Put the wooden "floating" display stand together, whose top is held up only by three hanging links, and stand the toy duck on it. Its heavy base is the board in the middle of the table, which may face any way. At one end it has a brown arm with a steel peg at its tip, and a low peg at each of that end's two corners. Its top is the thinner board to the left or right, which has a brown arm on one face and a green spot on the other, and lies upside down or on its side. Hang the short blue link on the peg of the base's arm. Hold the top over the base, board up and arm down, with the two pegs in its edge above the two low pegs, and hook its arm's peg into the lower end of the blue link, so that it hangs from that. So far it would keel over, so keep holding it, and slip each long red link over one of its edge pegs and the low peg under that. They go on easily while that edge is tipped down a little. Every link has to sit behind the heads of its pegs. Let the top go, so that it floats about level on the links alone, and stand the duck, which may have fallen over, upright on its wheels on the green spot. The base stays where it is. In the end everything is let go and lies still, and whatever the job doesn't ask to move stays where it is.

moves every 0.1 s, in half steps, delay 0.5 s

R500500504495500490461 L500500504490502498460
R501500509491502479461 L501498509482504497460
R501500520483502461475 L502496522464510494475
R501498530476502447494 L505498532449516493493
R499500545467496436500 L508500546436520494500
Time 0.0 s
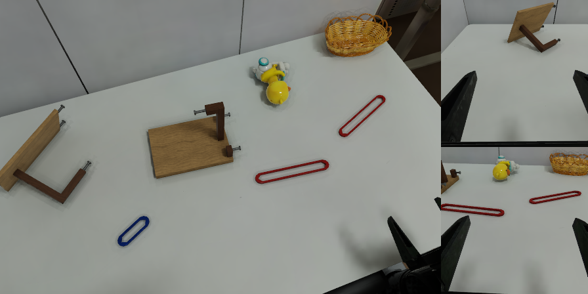C561 R578636299463500593593501537090 L424633240462498592592500538090

R500502554464492428500 L510504556428524497500
R487506559461478424500 L513508565425524500500
R495508567462478427500 L518510574423528504500
R500512575461478431500 L531516581425534511500
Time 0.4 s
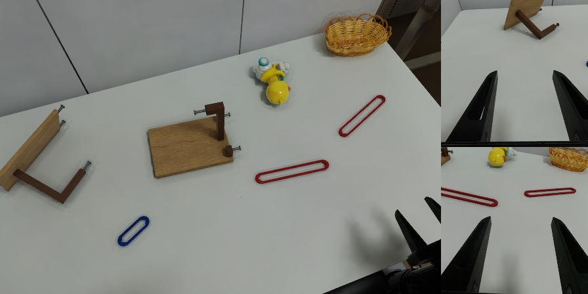C561 R578636302465518592590480538051 L424633244467520592595505532050

R497514578460470433500 L531520585428532513500
R496520587459462434500 L543528588428538514500
R495524588460458437500 L548532592430538513500
R494530592460454443500 L558542594433538512500
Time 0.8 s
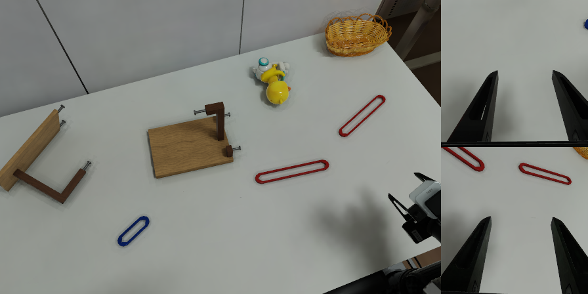C561 R577637313475555580564447556051 L427634254481562576598518509050

R491534593458448447500 L564548594434536510500
R493540598459444452500 L569556592436536509500
R493546600457440455500 L570560590441534507500
R494548592462444461500 L562562576451528504500
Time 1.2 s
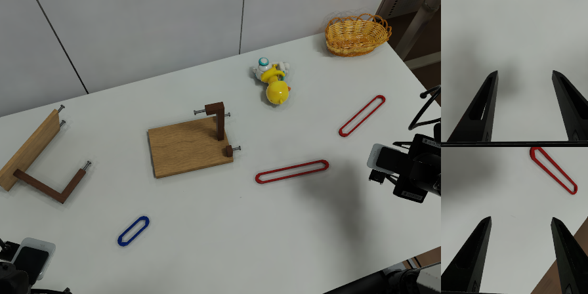C561 R577641328490582556515445582051 L434638269489590543594524474050

R495548584467448470500 L555560567461524502500
R497536561476462480500 L540548546474516501500
R499526545484476487500 L528536533485510500500
R502512522491488494500 L515516517494506500500
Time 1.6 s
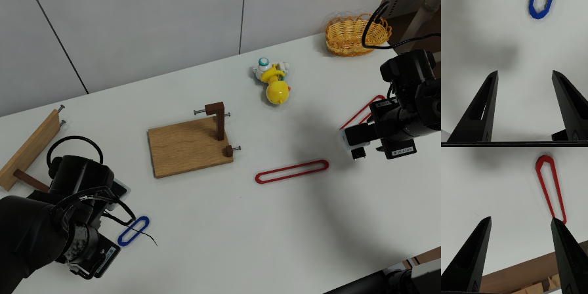C561 R575648346504596529460475588051 L446646285488599505582512444050

R502504512 L507506509
R503500503 L503498503
L503496503
L503498503
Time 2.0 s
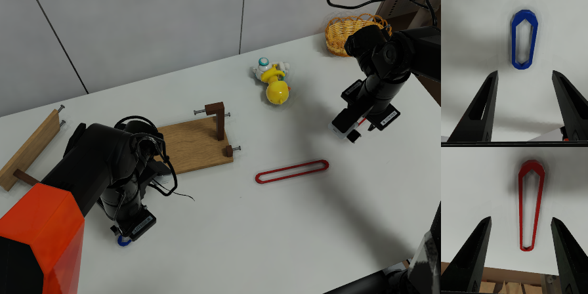C561 R574655357513598514434498576051 L453655293487598486574501433050

L503498503
hold
hold
hold
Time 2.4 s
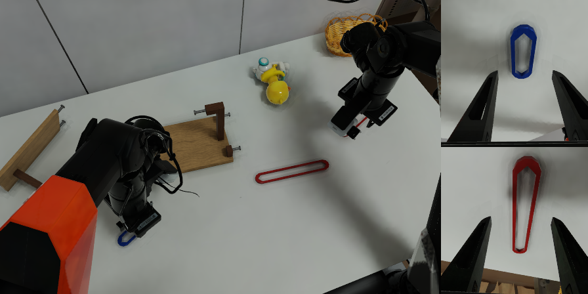C561 R574656359514598512432500573051 L454656295486598484573499432050

hold
R503516503 L497518501500498500500
R504534506500496500500 L497536501
R506546502 L493542495
R504548500 L490540492
R503532499497500501460 L491524494497498501460
R501516498498500499460 L493510495497498501460
R501506498498500499464 L494504498500498500465
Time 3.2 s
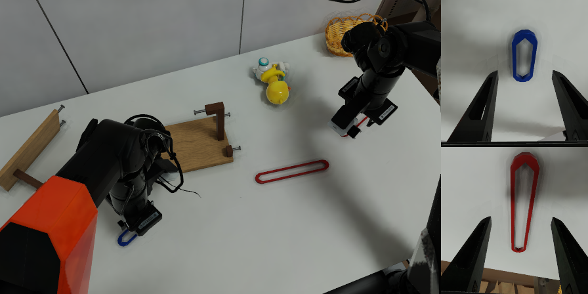C561 R574657360513598514432499573051 L455658296487598486573500432050

R498504499500500500478 L494504498500498500477
R498504499500500500478 L494502498500498500477
R498504499500500500478 L494502498497498501477
R499504497 L496502499
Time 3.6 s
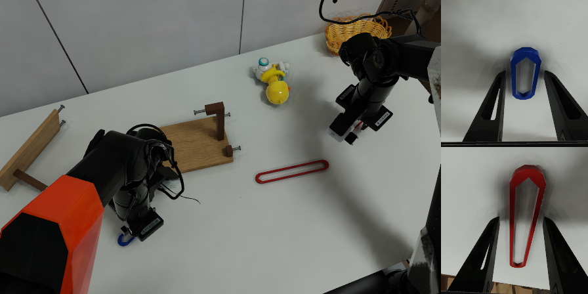C561 R575663361514598513431500572023 L454664295487598485573500432023

hold
R501504498
R501504498
hold
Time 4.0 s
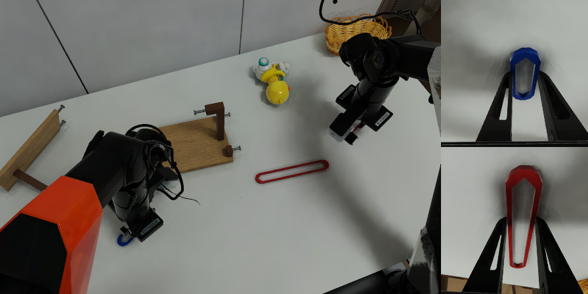C561 R575663361514598513431500572023 L454664295487598486573500432023

L499482502
L499462502
L505456510507498494490
L511460515510496487490
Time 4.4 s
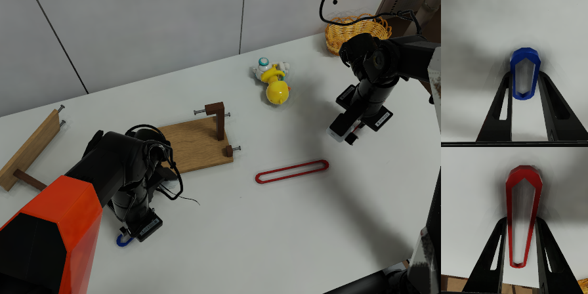C561 R575663361513598514431499572023 L454664295487598485574500432023

L519470529515494472490
L527478545522490461490
L532478566529490449490
L537474575532492440490
L536472579533496438490
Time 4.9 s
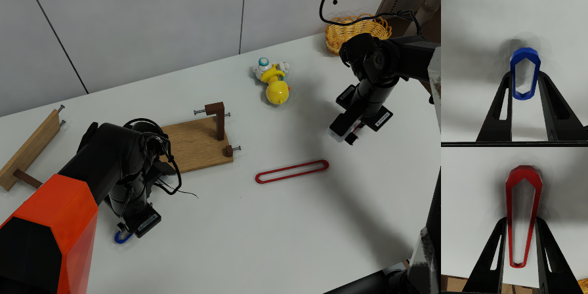C561 R575663361513598514431499572023 L454659296489598485574498433023

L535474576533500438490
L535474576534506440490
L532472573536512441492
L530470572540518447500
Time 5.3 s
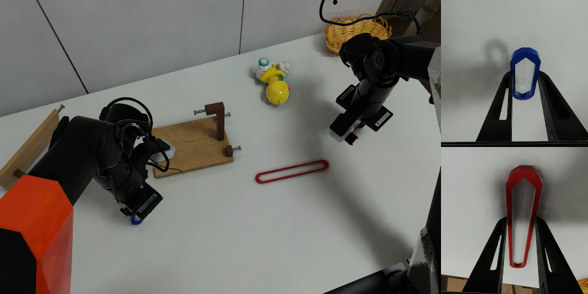C561 R575663361513598514431499572023 L463654308528596503575480437023

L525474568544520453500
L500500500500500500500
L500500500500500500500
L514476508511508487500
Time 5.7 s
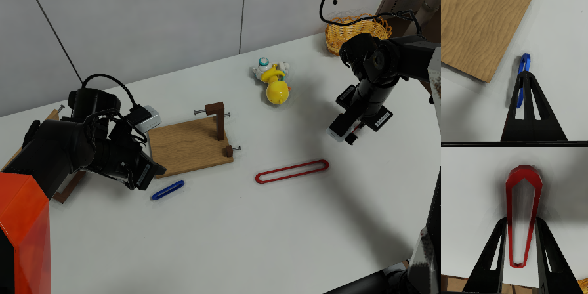C561 R575663361513598514431499572023 L471646324568569523559466426000

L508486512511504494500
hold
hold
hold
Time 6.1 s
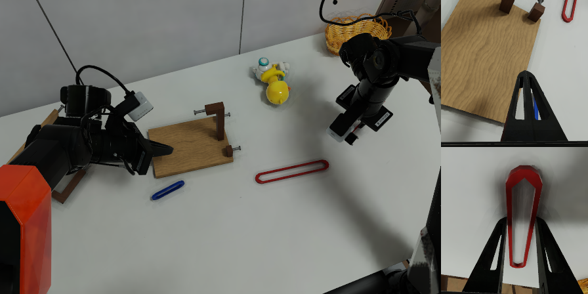C561 R575663361513598514431499572023 L473645330579555526549466420000

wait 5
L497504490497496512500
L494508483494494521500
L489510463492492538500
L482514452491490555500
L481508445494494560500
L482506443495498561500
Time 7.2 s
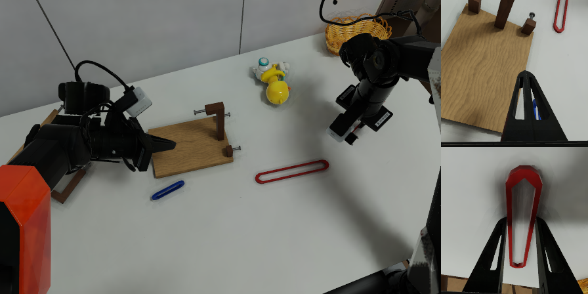C561 R575663361513598514431499572023 L474643331581552528548469418000

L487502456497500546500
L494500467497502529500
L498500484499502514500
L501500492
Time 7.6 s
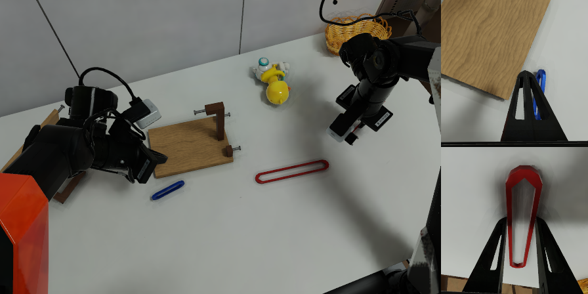C561 R575663361513598514431499572023 L468648324553580529564485424000

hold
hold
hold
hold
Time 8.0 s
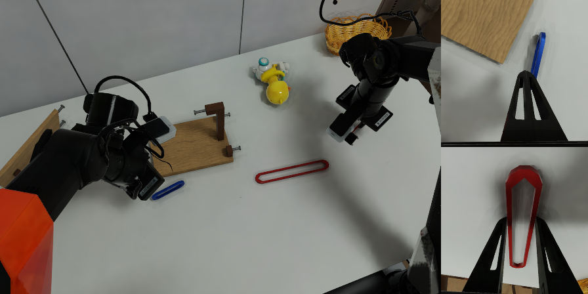C561 R575663361513598514431499572023 L465649318532591527566499425000

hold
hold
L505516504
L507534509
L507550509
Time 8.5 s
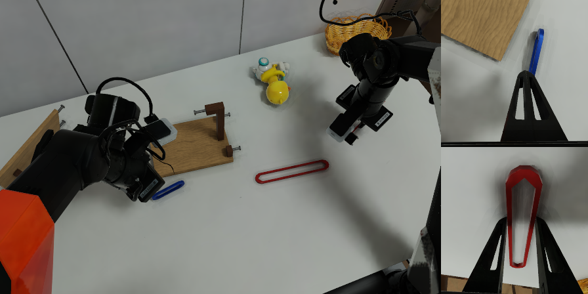C561 R575663361513598514431499572023 L465649317532591526566499425000

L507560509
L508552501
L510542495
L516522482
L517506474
